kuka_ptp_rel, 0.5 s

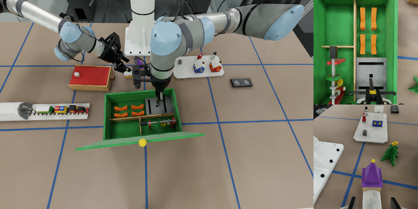R joints 24 -74 99 -32 119 -11, 281 -90 92, -11 63 -77, 98 18 0, 66. L joints -38 -143 -87 -79 -116 25, 511 57 162, 0 0 -100, -100 -7 0, 14. Camera 804 7 707, -41 7 -91, 6 100 5

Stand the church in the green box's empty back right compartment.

R: GRIP(66.1)
L: PTP_REL {A1 0.29, A2 0.38, A3 0.28, A4 -0.77, A5 0.19, A6 -0.25}
L: GRIP(0.0)
